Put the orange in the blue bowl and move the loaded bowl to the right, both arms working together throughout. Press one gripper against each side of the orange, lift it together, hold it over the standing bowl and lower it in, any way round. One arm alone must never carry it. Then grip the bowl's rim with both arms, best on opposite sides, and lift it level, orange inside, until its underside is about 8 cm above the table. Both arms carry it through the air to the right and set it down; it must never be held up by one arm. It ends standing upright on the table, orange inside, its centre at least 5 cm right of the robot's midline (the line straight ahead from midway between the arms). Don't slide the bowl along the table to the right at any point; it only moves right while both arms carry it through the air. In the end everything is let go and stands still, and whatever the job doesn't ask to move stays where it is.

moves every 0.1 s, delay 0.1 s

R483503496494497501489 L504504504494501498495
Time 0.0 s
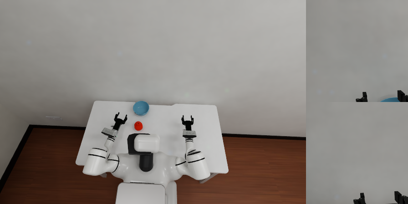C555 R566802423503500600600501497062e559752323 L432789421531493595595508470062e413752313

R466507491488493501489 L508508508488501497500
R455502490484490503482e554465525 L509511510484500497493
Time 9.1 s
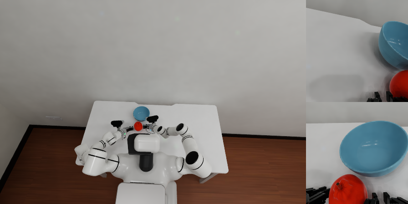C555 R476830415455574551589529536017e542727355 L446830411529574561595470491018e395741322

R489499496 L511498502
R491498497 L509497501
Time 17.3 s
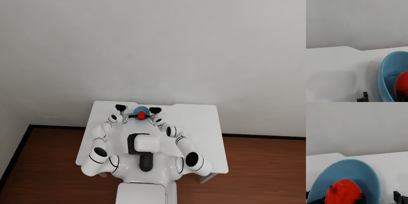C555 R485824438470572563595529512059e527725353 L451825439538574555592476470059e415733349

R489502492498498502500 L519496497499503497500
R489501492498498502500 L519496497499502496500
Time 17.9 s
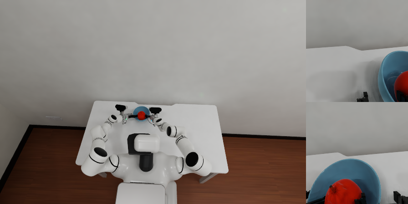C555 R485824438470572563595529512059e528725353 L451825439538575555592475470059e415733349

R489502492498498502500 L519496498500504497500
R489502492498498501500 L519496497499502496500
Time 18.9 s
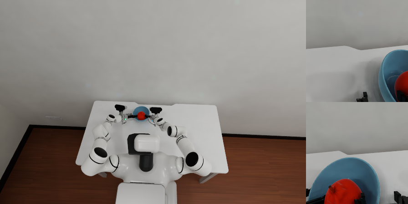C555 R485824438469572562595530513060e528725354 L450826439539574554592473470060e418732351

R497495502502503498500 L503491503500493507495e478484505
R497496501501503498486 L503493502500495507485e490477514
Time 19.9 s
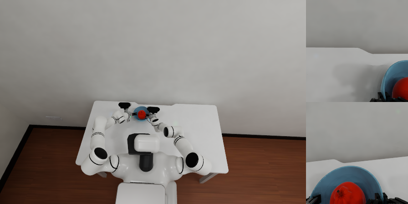C555 R485821440479571567597524505007e523724352 L451822442518580557598485490007e415721358

R498500499500499500493 L501499501500500500494
R497500499
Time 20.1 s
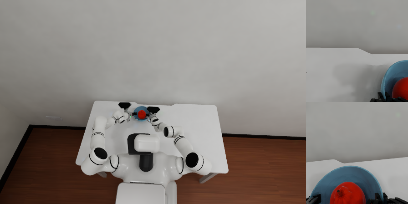C555 R485821440479571567597524506007e523724352 L451822442518580557598485490007e415721358

R498500499
R498500499
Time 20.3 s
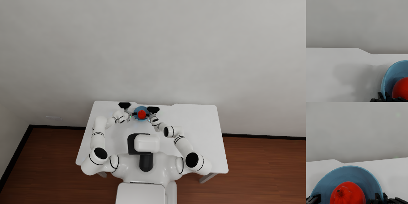C555 R485821440479571567597523506007e523724352 L451822442518580557598485490007e415721358

R498500499
R498500499
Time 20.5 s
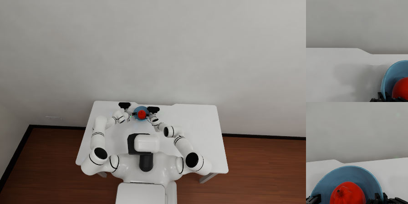C555 R485821440479571567597523506007e523724352 L451822442518580557598485490007e415721358

R498500499
R498500499
R498500499
R498490498 L501489500
R498479498 L501478499
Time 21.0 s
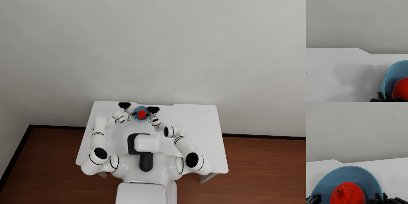C555 R485821439479571567597524505007e523722353 L451821441518581557598485490007e414720358

R499460501502498498493 L502461501
R501451500 L504451500
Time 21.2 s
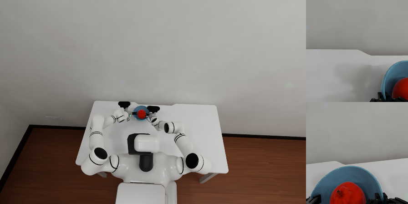C555 R485816438479571567597524505007e524714357 L451816441517581556598486490007e411716359

R513459500 L516460500e488483502
R524472497501500500493 L527473498501502500494e501494503
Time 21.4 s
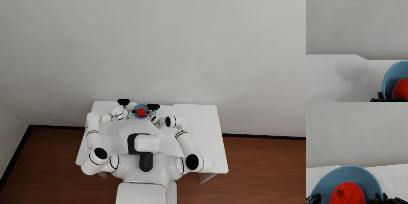C555 R486806438479571567597524505007e526704361 L452807440517581556598486490007e407712359

R527482493500501500493 L530483495
R530489494 L532490496501502500494
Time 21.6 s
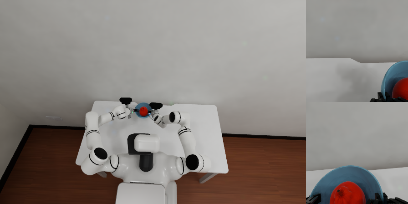C555 R492802437480571568597524505007e532698363 L457802439518581556598486489007e408710360

R533495494500502500493 L536496495501503499494
R534499492 L537500494500503500494
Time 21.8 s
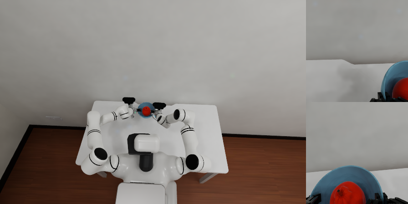C555 R498800435480571568597523504008e538696364 L464801438519580557598486488007e410711361

R520499496 L523499497
R521499496501501500493 L524499497
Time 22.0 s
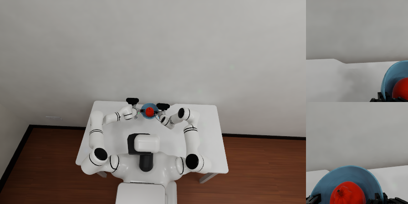C555 R505800433481571568597523502008e543695365 L470801437520580556598486486007e414711362

R528498494501502501493 L531499496500502499494
R534500492 L538500494500503499494
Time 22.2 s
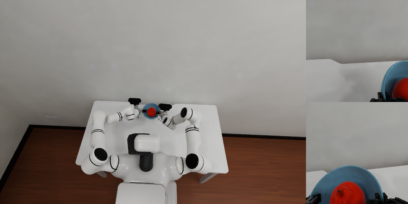C555 R510800432482571568597523501008e547695365 L475801436520580556598486486007e417712363

R520499496 L523499497
R520502495500501500493 L523502496
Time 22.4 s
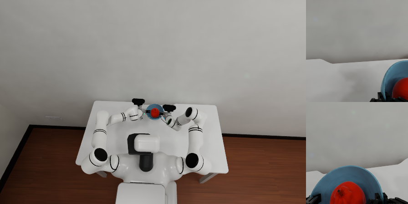C555 R516800431482571568597524500008e553694364 L482801435521580556598485484007e422713363

R527504494500502500493 L530505496500501500494
R532507491 L536508494500503500494
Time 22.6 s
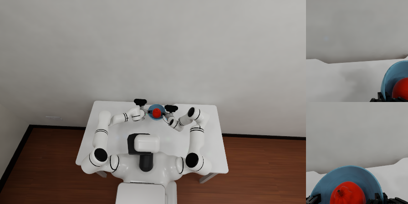C555 R520801430483571569597524499008e557695364 L486801434521580556598485484007e425714363

R522519494 L525519496
R511528497500501500493 L514528497
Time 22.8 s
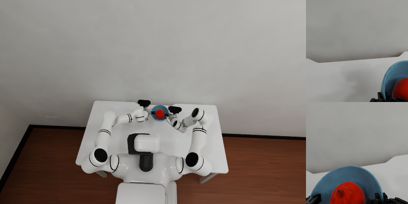C555 R527803428484571569597523498007e561697363 L493804433522580556597485482007e431716363

R505529496 L508529496
R503522496 L507522497
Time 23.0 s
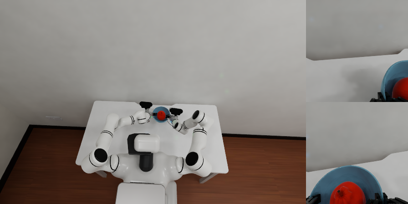C555 R529809428485571569597523498007e563702362 L495809433522580556597485482007e435719361

R500518497 L504518498
R498515499 L501515499
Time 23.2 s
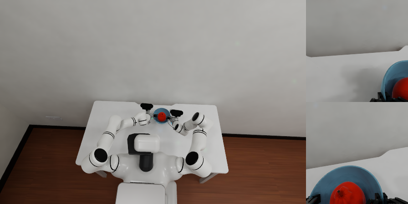C555 R530813428485571569597523497007e563706361 L496813433522580556597486482007e438721360

R497513498 L501513499
R498511498 L501511499
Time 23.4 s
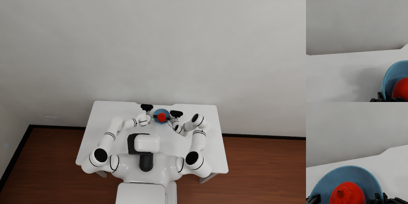C555 R530816428485571569597523497007e563709361 L496816433522580556597486482007e439723358

R498510498 L501510499
R497508498 L501509499
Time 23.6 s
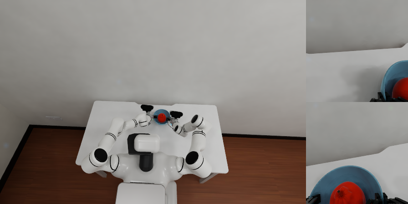C555 R530818428485571569597523497007e563711360 L496818433522580556597486482007e441724358

R497508498 L501508499
R497508499 L500508499
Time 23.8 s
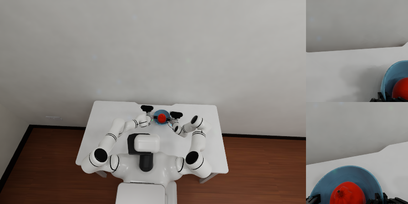C555 R530819427485571569597523497007e562712360 L496820433522580556597485482007e442725357

R497507499 L500507499
R498504499 L501504499
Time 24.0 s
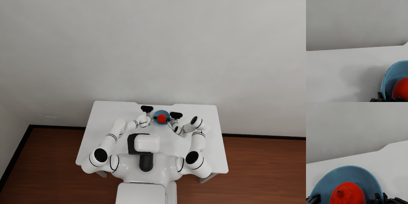C555 R530821427485571569597523497007e562713360 L496821432522580556597486482007e443726356

R498501499
R498500499
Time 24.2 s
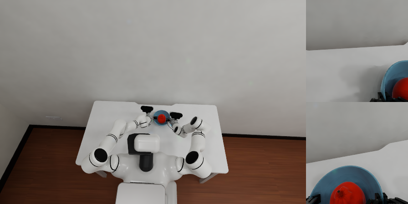C555 R530821428485571569597523497007e562714359 L496822433522580556597486482007e443726356

R498501498
R498501498
R498501498
R498500499
R498500499
R498501499500500500522 L501501499499501500522
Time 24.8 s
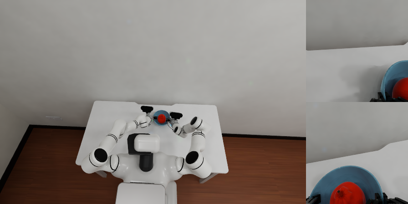C555 R530821428485571569597523497007e562714359 L496822433522580556597486482007e443726356

R498501499500500500522 L501501499499501500522
R500500499500500500517 L501500499500499499516
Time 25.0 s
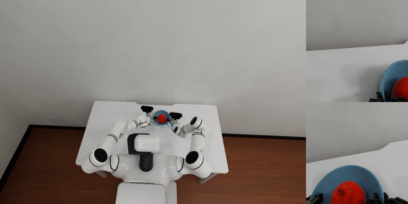C555 R528822427484571568597524498018e562714359 L496822432523580555597486481017e444726356

R506498504
R505498504
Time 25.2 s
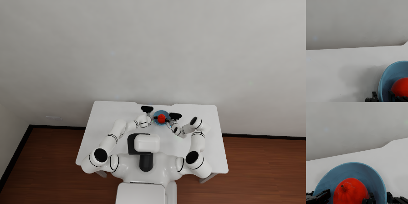C555 R528822426484571568597524498028e562715359 L497822432523580556597485482026e444726356

R504499502 L498501500
R503500501
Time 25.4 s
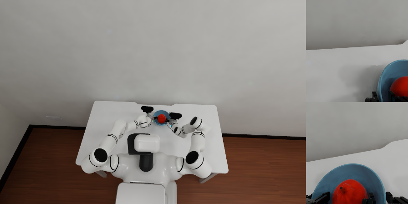C555 R528822427484571568597524498028e562714359 L497822432523580556597485481026e444726356

R504485491 L496484493
R506471481 L494468485
